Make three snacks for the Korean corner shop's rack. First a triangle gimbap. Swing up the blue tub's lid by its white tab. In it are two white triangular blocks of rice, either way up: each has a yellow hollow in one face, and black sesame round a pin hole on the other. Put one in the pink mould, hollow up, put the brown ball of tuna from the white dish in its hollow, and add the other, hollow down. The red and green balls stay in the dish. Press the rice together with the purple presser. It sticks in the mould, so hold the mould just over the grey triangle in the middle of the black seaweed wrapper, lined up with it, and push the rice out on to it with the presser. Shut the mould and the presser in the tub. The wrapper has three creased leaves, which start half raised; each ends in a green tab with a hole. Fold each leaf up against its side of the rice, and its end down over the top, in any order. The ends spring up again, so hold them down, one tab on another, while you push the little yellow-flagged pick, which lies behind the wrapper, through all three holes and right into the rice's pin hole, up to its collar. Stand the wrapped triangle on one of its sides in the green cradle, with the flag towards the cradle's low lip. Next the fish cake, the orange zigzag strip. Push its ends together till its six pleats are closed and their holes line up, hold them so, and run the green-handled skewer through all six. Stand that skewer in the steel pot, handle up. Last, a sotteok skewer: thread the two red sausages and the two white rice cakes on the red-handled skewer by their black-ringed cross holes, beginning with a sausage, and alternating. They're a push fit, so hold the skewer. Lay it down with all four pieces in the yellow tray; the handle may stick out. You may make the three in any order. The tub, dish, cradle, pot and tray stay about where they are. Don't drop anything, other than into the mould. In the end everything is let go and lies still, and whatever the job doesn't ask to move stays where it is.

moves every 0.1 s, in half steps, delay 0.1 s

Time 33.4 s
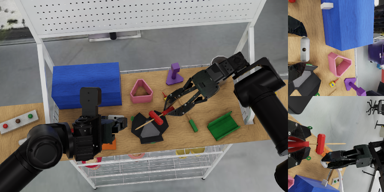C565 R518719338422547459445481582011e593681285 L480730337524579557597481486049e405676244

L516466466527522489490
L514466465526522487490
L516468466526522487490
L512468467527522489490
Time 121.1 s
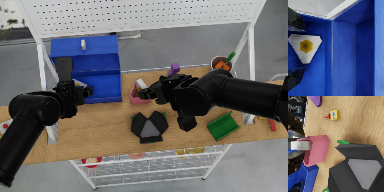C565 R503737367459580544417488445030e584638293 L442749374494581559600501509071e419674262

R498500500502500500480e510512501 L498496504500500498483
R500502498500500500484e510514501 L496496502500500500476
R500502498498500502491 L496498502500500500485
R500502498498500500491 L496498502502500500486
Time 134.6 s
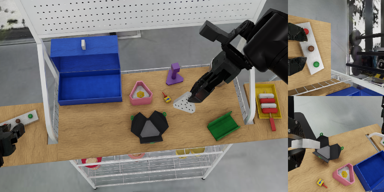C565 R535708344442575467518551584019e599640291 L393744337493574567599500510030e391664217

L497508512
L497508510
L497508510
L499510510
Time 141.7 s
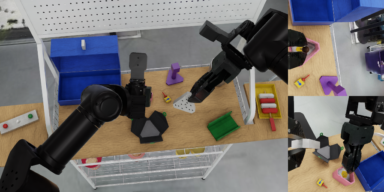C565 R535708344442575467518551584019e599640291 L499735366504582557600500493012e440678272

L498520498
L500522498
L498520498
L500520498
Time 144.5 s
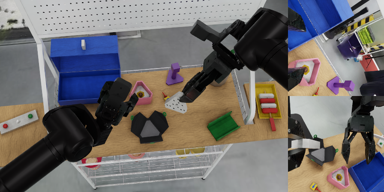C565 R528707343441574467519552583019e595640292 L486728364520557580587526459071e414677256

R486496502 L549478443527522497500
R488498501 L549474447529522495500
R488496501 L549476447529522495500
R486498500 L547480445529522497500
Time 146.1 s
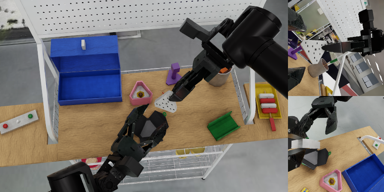C565 R521706343440572466519554582019e589640293 L513711336559502581569551449071e405685238

R498500500498502500490 L507498491506504501500e503512492
R496500502 L507496493506502499500
L504496497
hold
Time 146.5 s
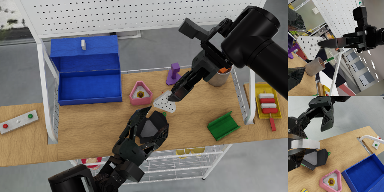C565 R520706343440572466520555581019e588640293 L514710334561499579568553449071e406687237

hold
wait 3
L508500515502502496500
L513500526505502493500
L513502530505502493500
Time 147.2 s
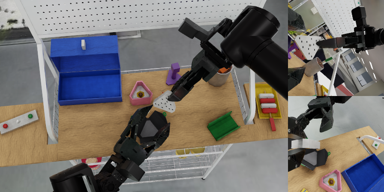C565 R520706343440572466520555581019e588640293 L516710335561496579569552449071e407688238

L506504521
L504502517
L508498515
L510494515
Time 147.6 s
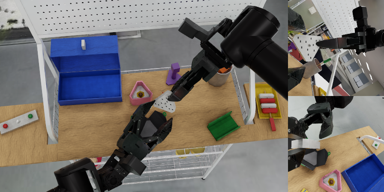C565 R520706343440572466520555581019e588640293 L518711339562494578569551449071e410690240

L508494515
L506496515502500498500
L506496515
L503498510
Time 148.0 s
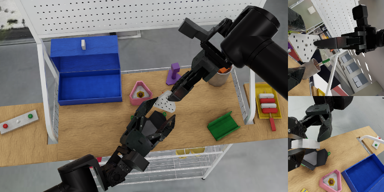C565 R520706343440572466520555581019e588640293 L520710341562493578570551450071e412691242

L501496506500500500484
L500494504500500500484
L500494502500500500477
L502496500500500500484
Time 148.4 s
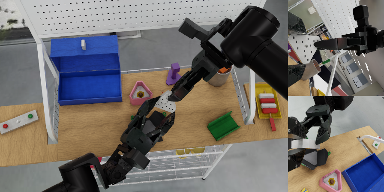C565 R520706343440572466520555581019e588640293 L520710342562493578570551450059e413692243

L502496500500500500486
L502496500500500500486
L502496500500500500486
hold
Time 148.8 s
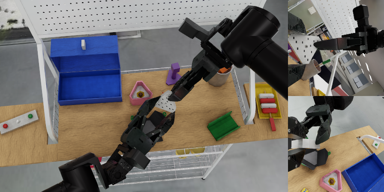C565 R520706344440572466520555581019e588640293 L520710343561493579570551450058e413692243

hold
hold
R498498498500500500515
R498498498500500500515
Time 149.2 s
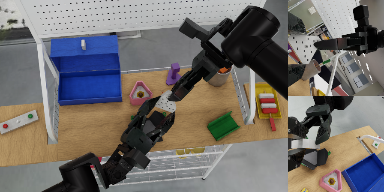C565 R520706343440572466520555581019e588640293 L520710343561493579570551450058e413692243

R511486505500500500513
R526474515502500500506
R538474535508510499500
R543480545515522496500
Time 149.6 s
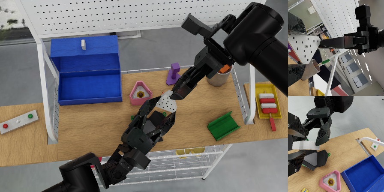C565 R523702345439572467520555581033e590639293 L520710342562493578570551450058e413691243

R529500540519528496500 L490510513488496499490
R511516529519530496500 L481518526476490497490
R503528523519530496500 L478516530470488496490
R504530521519528496500 L476516531466488496490
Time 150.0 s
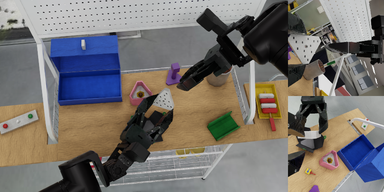C565 R528703354436577491539542582033e600638290 L518713346558502582573543447058e413691243

R504528519518528498500 L476516531466488496490
R504530521518530498500 L476516531468486496490
R504530521519528496500 L480516532468486496490
R502530520519528496500e539552480 L480514532466488496490
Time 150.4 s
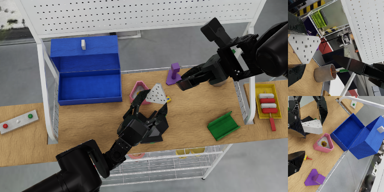C565 R528709360439578516558530576033e611645286 L513718352550522584580527446058e413688246

R504530521521530496500e535554480 L476514535466486496490
R504532519520530498500 L473514537468486496490e521498525
R502532518518528498500 L476516535468486496490e525498527
R502534518519528496500 L474518535466486496490
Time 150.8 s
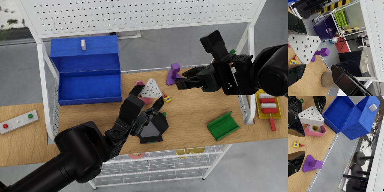C565 R529714366447574542575517564033e618654282 L509721358544541580585510448058e417686252

R504532521519530496500 L473518537466486496490
R504534519519530496500 L471516539466484496490
R504530515514524498500 L474530529474488497490
R501526508510516497500 L479534522484492498490
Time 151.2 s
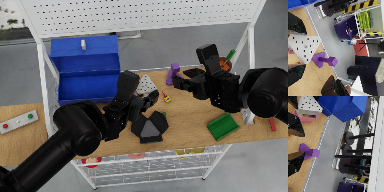C565 R530720372461568562588507548033e619662280 L505726365538558572590495456058e422684259

R499518508510514497500 L485540510488496501490
R500516504508510499500 L493530507490496499490
R500516502504506498500 L494522503492498499490
R502516504504510498500 L496512502
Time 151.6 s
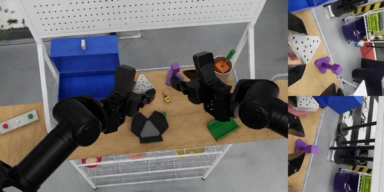C565 R531722374467564570592504539033e618666280 L502732367536564568591491460058e425683261

R501514508506512499500 L496504500
R501518506506510497500 L500504498
R501516506506510497500 L500504498
R501518506506510497500 L500504498
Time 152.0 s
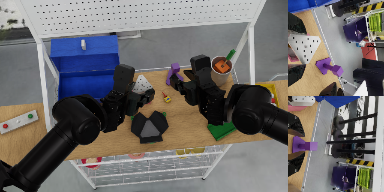C565 R531724376474560575595501532033e617669280 L502732368536564567591490460058e425683262

R503516504504508498500e490526497 L500504498
R502512500e495518495
R504504500
hold
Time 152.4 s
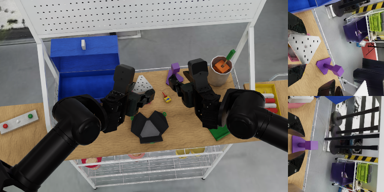C565 R531726377477559578596500528033e615673280 L502733367536564567591491460058e425683262

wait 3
L496506498498500504490
L495510493495500505490
L495510495495500507490
L496510498
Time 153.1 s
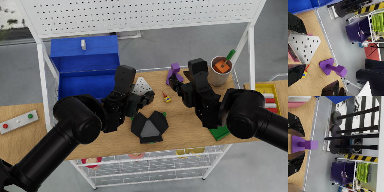C565 R531726377478559578596500528033e615673280 L501734366535567566591492460058e426683262

L498512500
L496508500
L494506497
L492502497
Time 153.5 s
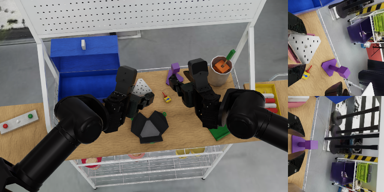C565 R531726377478559578596500528033e615673280 L501736366534568565591493460058e426683262

L492502497
L493502495
L494502497498500502490
L496504500495498505490
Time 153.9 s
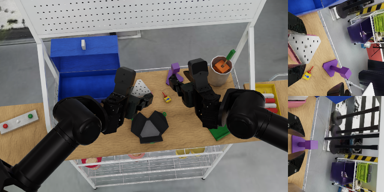C565 R531726377478559578596500528033e615673280 L500737365534569564591493460058e426683263

L500502502493498509490
L502504502493500509490
L498502504493500509490
L496504502493500511490
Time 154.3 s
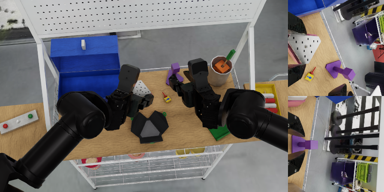C565 R531726377478559578596500528033e615673280 L500738365529573561592497460058e429681265

L500502502492500513490
L500502502490500513490
L500500504495500507490
L496500503
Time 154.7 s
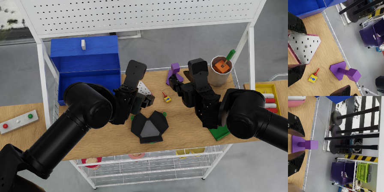C565 R531726377478559578596500528033e615673280 L500739365523579557592502460058e434678269

L496502502
hold
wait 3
R496512516 L498500502500498500514
R492522529 L498500502500498500514
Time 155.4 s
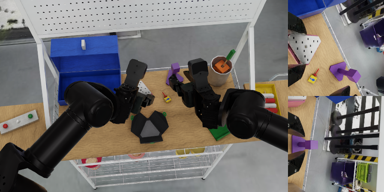C565 R531727378478558578596500528033e615673280 L500739365522579557592503460059e434678270

R489524527 L500500498500500500512
R491518523500498502500 L502500498500500500505
R494508513
R495506511
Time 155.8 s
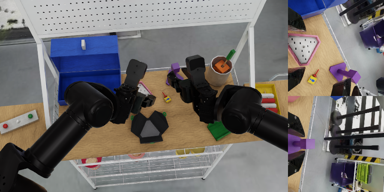C565 R530731383477559578596500528033e611674281 L500739365522579557592503460071e434678270

R491508511
R491508511
R491506511
R491506511
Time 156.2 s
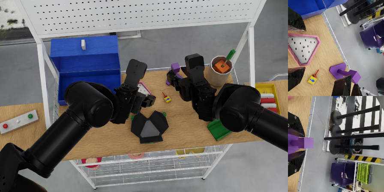C565 R530732385477559578596500528033e609674282 L499739365522579557592503461071e434678270

R490506513
R493502507
R494498503500498500487
R494496501500498500487
